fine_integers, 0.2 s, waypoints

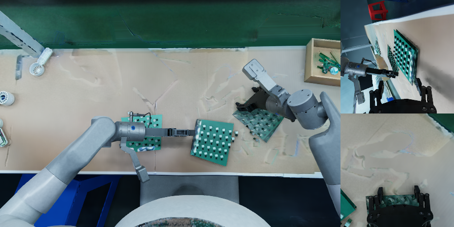R 381 -201 16, 36 32 -87, 67 -74 1, 69. L 259 6 60, 1 -93 -36, 8 36 -93, 70. Camera 162 1 853, 20 7 -98, 0 -100 -7
38145,-20121,1600,-26851,-10427,-7013,6929,25874,594,5978,1018,25414,-17511,6985

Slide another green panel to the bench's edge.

34605,-23291,1420,-26896,-10410,-6916,7038,25769,1584,8195,-1018,26453,-16949,7040
